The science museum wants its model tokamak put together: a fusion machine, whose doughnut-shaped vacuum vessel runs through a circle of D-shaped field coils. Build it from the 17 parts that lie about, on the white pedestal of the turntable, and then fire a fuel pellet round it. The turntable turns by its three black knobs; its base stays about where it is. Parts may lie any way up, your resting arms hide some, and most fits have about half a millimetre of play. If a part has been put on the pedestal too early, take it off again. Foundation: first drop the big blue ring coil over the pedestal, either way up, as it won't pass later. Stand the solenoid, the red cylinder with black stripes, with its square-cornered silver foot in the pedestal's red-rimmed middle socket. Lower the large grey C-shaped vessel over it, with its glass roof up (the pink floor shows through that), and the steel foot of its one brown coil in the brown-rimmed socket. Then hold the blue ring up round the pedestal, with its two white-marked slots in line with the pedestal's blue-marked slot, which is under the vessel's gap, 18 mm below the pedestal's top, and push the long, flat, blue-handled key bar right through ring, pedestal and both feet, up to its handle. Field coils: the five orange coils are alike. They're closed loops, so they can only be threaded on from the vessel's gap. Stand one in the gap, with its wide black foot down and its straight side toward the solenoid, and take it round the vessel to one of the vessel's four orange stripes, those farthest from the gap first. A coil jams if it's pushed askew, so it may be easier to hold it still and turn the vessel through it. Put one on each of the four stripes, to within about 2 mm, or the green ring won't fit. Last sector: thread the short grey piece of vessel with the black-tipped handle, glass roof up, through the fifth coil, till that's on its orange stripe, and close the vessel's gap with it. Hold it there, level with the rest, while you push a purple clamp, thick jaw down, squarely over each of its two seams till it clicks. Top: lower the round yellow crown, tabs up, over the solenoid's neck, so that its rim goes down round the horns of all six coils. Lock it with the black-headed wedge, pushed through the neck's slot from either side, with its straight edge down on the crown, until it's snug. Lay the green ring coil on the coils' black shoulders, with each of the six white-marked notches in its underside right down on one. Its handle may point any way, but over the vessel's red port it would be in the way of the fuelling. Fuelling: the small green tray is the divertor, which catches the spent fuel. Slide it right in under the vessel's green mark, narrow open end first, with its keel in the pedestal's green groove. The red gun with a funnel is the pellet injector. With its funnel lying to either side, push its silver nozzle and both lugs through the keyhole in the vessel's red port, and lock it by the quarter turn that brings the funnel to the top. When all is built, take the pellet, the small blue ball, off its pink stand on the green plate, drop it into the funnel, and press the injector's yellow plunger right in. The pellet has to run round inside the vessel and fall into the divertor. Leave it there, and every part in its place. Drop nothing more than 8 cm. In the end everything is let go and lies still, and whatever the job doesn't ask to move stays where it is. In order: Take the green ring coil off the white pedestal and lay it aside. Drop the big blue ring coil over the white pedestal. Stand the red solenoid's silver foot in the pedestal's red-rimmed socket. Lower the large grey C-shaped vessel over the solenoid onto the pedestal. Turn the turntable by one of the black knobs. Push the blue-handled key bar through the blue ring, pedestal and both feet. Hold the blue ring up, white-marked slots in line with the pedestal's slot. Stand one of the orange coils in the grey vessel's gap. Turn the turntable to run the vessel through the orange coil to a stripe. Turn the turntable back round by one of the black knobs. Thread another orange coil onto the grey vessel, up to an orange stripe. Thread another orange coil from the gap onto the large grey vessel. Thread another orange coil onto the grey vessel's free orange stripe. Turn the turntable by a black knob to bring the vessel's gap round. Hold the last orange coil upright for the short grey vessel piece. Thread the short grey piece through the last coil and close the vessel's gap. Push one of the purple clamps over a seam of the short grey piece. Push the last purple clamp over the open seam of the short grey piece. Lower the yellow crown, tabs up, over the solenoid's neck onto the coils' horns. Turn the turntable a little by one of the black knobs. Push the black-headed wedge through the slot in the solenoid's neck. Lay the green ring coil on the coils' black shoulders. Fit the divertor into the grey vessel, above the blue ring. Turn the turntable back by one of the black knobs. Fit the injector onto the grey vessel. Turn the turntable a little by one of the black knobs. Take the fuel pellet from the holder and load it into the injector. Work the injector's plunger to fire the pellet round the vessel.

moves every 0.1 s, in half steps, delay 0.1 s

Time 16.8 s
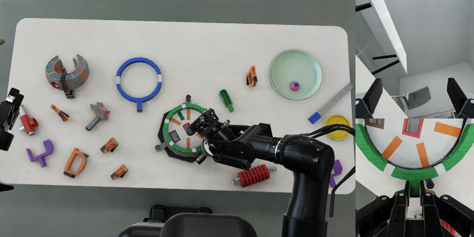C578 R522817294495600505426500433018e568710274 L391760329534498594525404488088e386743213

R500496500
hold
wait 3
R506478502
R508458506
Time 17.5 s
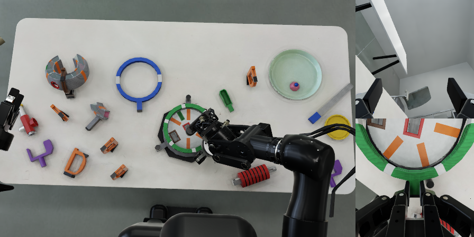C578 R523816293496600504426500433018e570708274 L391760329534498594525404488088e386743213

R531460519506502502490
R555474525508502502490
R565482527508504500490e543472484
R567488523508504500490e543478482
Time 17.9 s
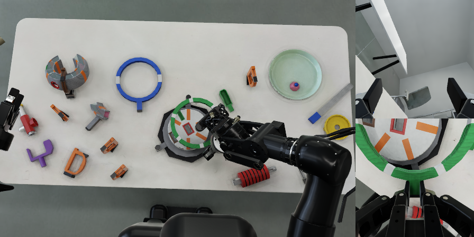C578 R532810297495599509425502434018e577703271 L391760329534498594525404488088e386743213

R571492521508504502490
R571496515506506502490
R571502509504504502490
R570506505504502502490
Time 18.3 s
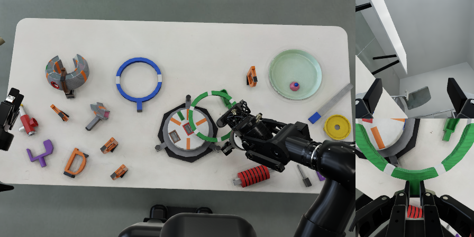C578 R544808301494599514424505435018e585701268 L391760329534498594525404488088e386743213

R572508502504504502490
R570510495
R574514490500502504490
R570514489
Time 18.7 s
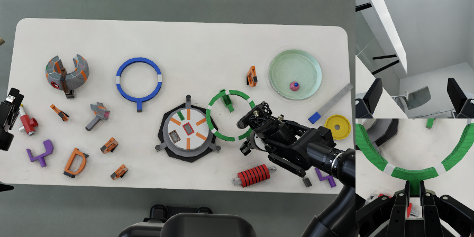C578 R559810301492598516424505436018e596701262 L391760329534498594525404488088e386743213

R571516487
R569518485498498502490
R569520485
R569522487496500500490
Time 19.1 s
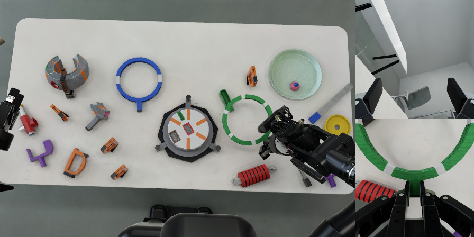C578 R573814298491598515424503435018e603702257 L391760329534498594525404488088e386743213

R570526489494498498490
R570526491494498496490
R564534495492498496490
R560540497492498494490
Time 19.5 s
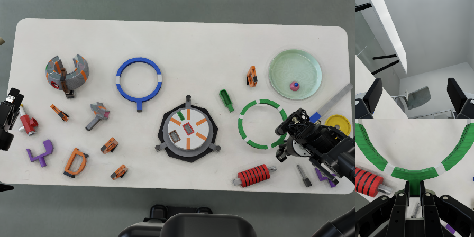C578 R586819296492599510426501433018e605705255 L391760329534498594525404488088e386743213

R554542499492496494490
R530526499494498496490
R512528499
R500534498
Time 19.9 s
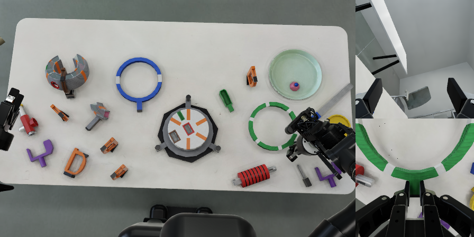C578 R594825297495600507426501432018e604710258 L391760329534498594525404488088e386743213

R500536496
R500528498
R500522500
R498518500
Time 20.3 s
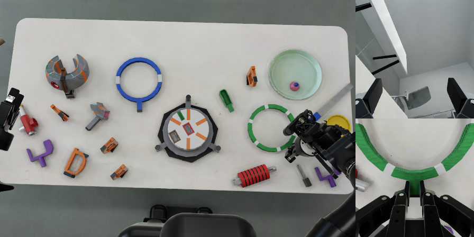C578 R594831296495600506426500432018e603713259 L391760329534498594525404488088e386743213

R498518500
R498518500
R498516500
R498514498
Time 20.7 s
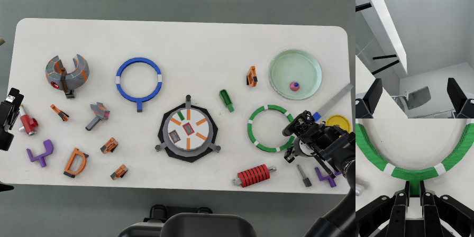C578 R595834296495600506426500432018e603716260 L391760329534498594525404488088e386743213

R498508500
R498504500
hold
hold
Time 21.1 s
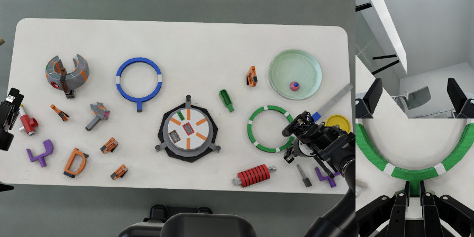C578 R595835296495600506426500432018e602717261 L391760329534498594525404488088e386743213

hold
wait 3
R500504502
R500508502
R500510502
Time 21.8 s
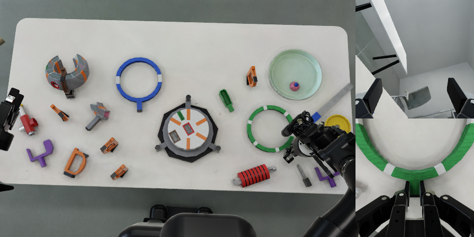C578 R594836297495600506426501432018e602718261 L391760329534498594525404488088e386743213

R500510502500498502490
R500510500
R502512498
R500508498
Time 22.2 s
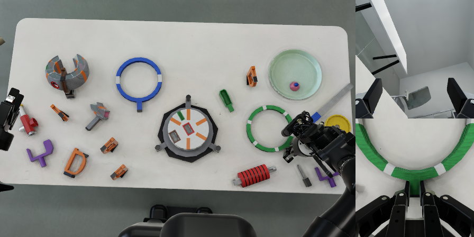C578 R594838297494600507427500432018e602719261 L391760329534498594525404488088e386743213

R500500500
R500500500
R500498500
R500496498
hold
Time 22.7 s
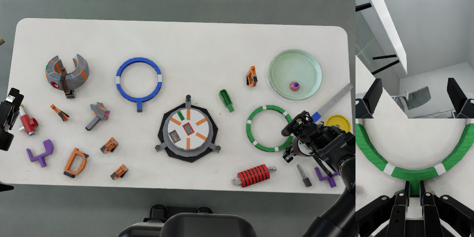C578 R594838297493600507427500432018e602720261 L391760329534498594525404488088e386743213

R504498498
R506500500
R506500500
R504500500
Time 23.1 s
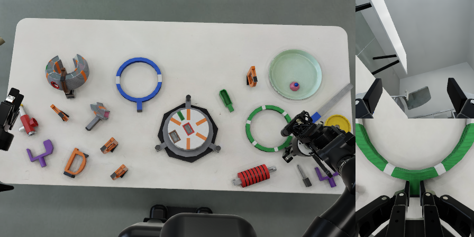C578 R594838297494600507427500432018e602719261 L391760329534498594525404488088e386743213

hold
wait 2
R500500498500502500514
R500500500500502500509
R500500500500500500506
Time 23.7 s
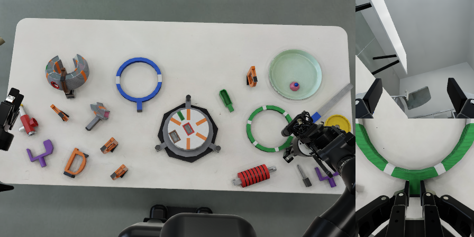C578 R595838297494600506427500432026e602719261 L391760329534498594525404488088e386743213

hold
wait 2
R500482498
R500466498
R506456500
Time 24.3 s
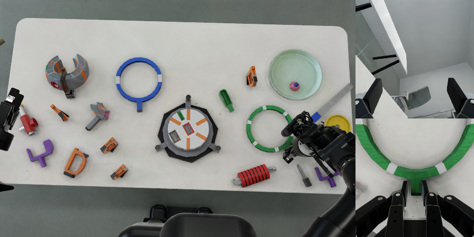C578 R594835296494600506427500432026e602717260 L391760329534498594525404488088e386744213

R506456500 Le508518496
R500466492498508504500 L516494507496504498500e508516500
R495476484496514506500 L529486517494506492500
R491486476492520508500 L551494524490512492500
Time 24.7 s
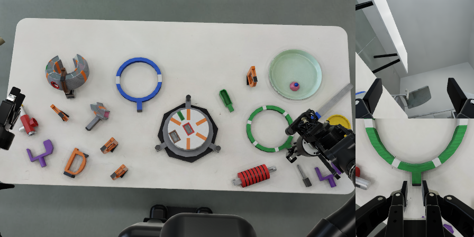C578 R594828294492600505424497435026e605711258 L393759330536500593522403491088e387745215

R485490477492522510500 L563510527486516493500
R485494475492522510500 L567516527486518491500
R485496475492522508540 L567518523486518493460
R485496475492522508540 L567524519486516495460
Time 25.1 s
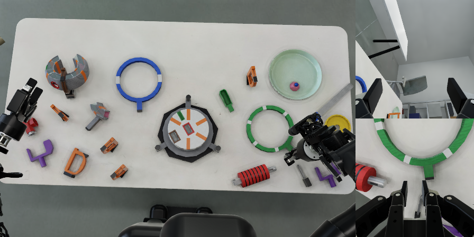C578 R591826290486599501416489447032e607710256 L405762335545506589516401499083e387746219

R485496475490522508528 L567524519486516495460
R487498477490522508509 L569524515486516495476
R485498477492522508500 L567524513486516497488
R485498477492522508500 L569526511486516499500
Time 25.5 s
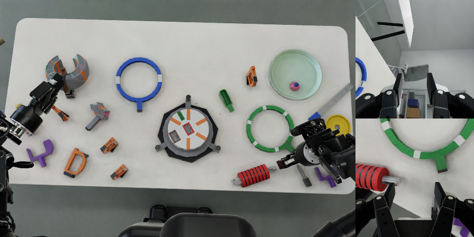C578 R588826285480598498410481462066e609710253 L418768338555514582513401508036e388748225

R485498477490524508500 L569526509488516499500
R485498479490524508500 L568528505488516501500e506498532
R485498479490522508500 L568528503486516501500e506496534
R485498481490522508500 L566528501486516505500
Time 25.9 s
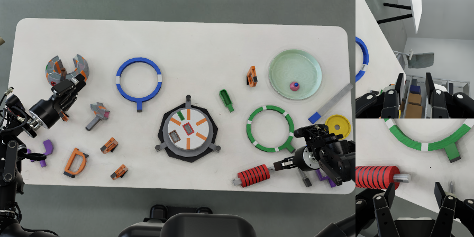C578 R584825281473596496406473479066e611710251 L432775339564522574513402517034e390749232

R485498483490522508500 L568526499488516505500
R485498483492522508500 L570528497488516503500
R485498483492524506500 L570528495488516505500
R485496485490524506500 L568530493488518507500
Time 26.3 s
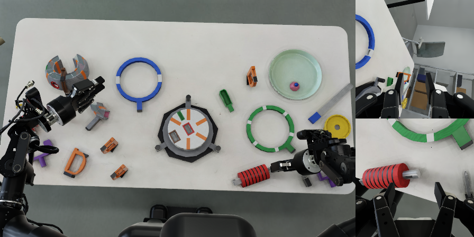C578 R581825278467594495406466496066e612711250 L445781339570531564519405525034e392750238

R485496485490522508500 L566528493488516509500
R487496487490522506500 L566530489489516511500e514496533
R489498487490522506500 L567530485490518510500e514496533
R487496489490522506500 L565530485491518512500
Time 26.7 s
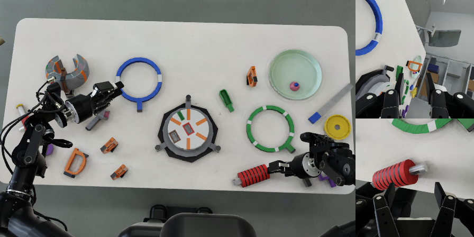C578 R577824275461592494409462514066e613711248 L458789336574541552528409532034e395750244

R489498487490524506500 L561534483491516514500
R487498489490524506500 L561536481491516514500
R491498488490522506500 L559534479491518514500
R490496490490524506500 L555536477493518518500e520488537
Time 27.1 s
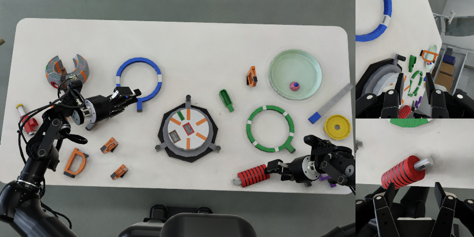C578 R574823273454589496416458534066e614711246 L471798332575554538542416535034e400750251

R489498489488528507500 L551540475493518522500e518482539
R492498492492522506500 L539528480497516518500
R494500492490524506500 L537528480497516520500
R492498494488532507500 L535544472495518528500
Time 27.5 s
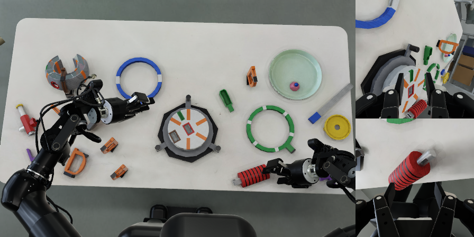C578 R572822272449586498426457552066e615712245 L478806327569567528558426534034e404748257

R492500492486534507500 L533544472498520532500e524476541
R492500494486534507500 L523542477500518534500e524468543
R496502496486534507500e511508483 L507534486504518534500
R496502498486536507500e511508483 L503532488506518534500
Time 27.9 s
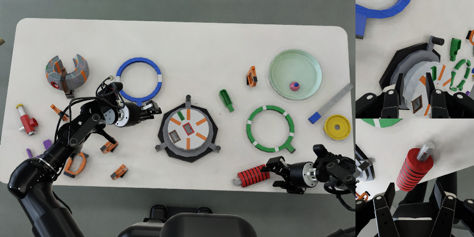C578 R570822272445583503443460572066e616712243 L481816322553582519578443527034e409744264

R498504500488536507500 L494530494506516534500
R498508498488534507500 L490524496508514532500e526460535
R490528500488530505500 L476520507510512534500e526448537
R480546503490526502500 L473514513512514535500
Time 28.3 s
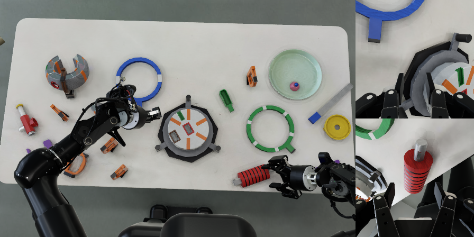C578 R569823273443582511463463585066e617714241 L478822321536591519590460519034e413740269

R482532499494512502500 L471508521514512535500
R492510496 L467504524514512533500
L467500530516512531500
L470498534515510529500
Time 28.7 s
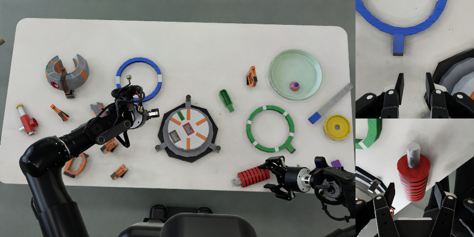C578 R567828273443581512471466589066e616717244 L469826325512596526598485509034e419731276

L483496525511508519500
L493502518509506512500
L497510516506504508500e531488511
L499514512502504506500e535486512
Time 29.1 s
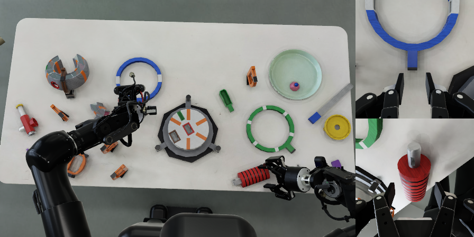C578 R567828273443581512471466589066e616717244 L465827328503595531600495506034e424727278

L501508516504504506500
L503508512504504506500
L502508508502504506500
L500510506e530490509
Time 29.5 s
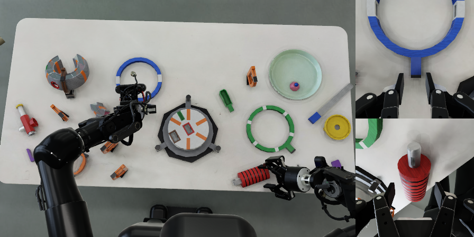C578 R567828273443581512471466589066e616718244 L465829331500594534600498504034e429726280

L498512508502502504500e532486508
L502502510504504504500
L508498502
L508498500
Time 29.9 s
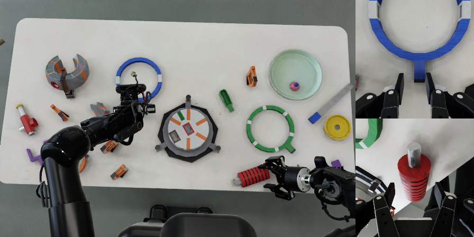C578 R567828273443581512471466589066e616718244 L463830332499594535600500504034e432725280

L508498500
L506498500
L508498500
L506498500
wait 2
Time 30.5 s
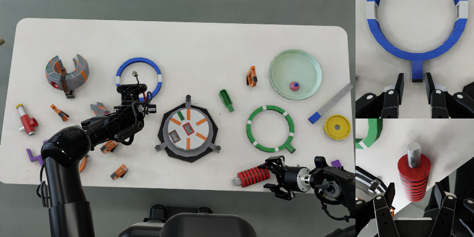C578 R567828273443581512471466589066e616718244 L464830332499594535600500503034e433725280

hold
L502516502
L502530506
L502538504
L500534504e528522501
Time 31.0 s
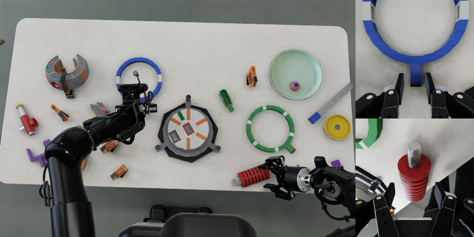C578 R567828273443581512471466589066e616718244 L465834334499594535600500503034e435728280

L500528502e526514501
L500520504
L500512502
L498508496
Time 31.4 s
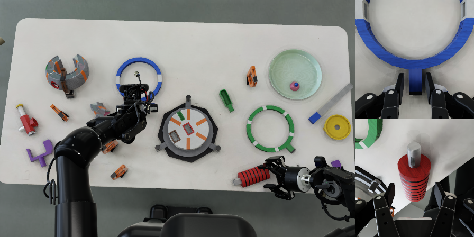C578 R567828273443581512471466589066e616718244 L465838335499594535600500503034e438731281

L498504496498500500466
L498504498498500500466
L498502498500500500480
L500502498500500500483
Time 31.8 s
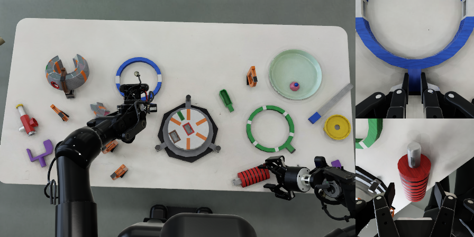C578 R567828273443581512471466589066e616718244 L465838335499594535600500503018e438731280

L500502498498500500483
L500502498498500500483
L500494498
L500486498
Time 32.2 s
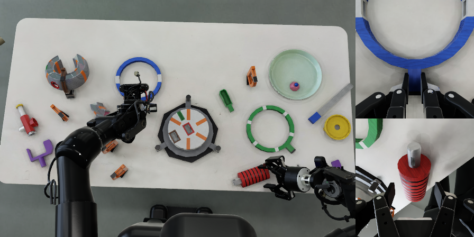C578 R567828273443581512471466589066e616718244 L465838334499594534600500503018e438730281

L500470500
L500458506
L500470510
L500486508
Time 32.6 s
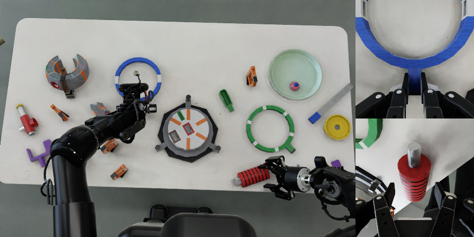C578 R567828273443581512471466589066e616718244 L465834334499594533600500503018e437727281

L500494504e508492502
L502494506e508492502
L502494508
L502496506
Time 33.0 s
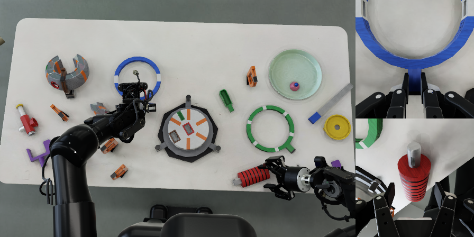C578 R567828273443581512471466589066e616718244 L465833334499594533600500503018e437725281

hold
hold
hold
hold
hold
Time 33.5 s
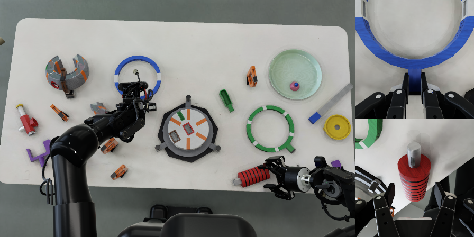C578 R567828273443581512471466589066e616718244 L465833334499594534600500503018e437725281

hold
L502478500
L502458502
L520432495502504498490
L535418484502510498490
L557424469502518496490e518420495
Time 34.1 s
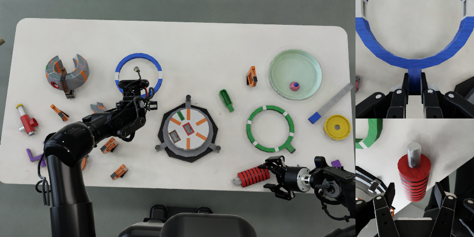C578 R567828273443581512471466589066e616718244 L468821332501594534600499500018e437716281

L566438459502522496490e532424492
L562456451502524500490
L554468451502520500490
L546476454500518500490
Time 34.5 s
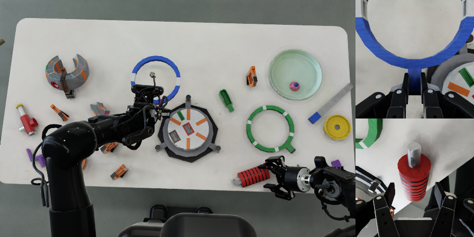C578 R567828273443581512471466589066e616718244 L480811323507594534599498485018e441703280

L544478450500520500490e530462491
L539480444502520500490e533460488
L535484444502520502490
L529488441500520502490
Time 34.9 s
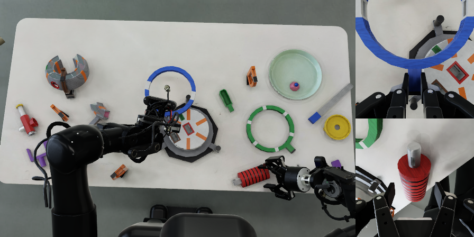C578 R567828273443581512471466589066e616718244 L488807313512593534596498472018e445697278

L527490435500522502490
L525492437500520502490
L519500433500520502490e527480489
L511506433498520502490e528484491
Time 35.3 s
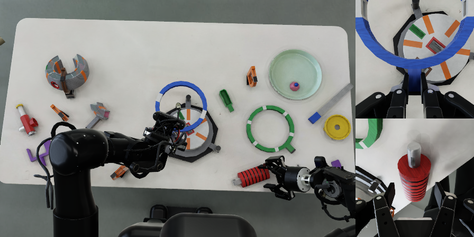C578 R567828273443581512471466589066e616718244 L493806300516593532591499459018e448694276

L505508438498518504490
L504504462500512502490
L503518478500506502490
L501526488
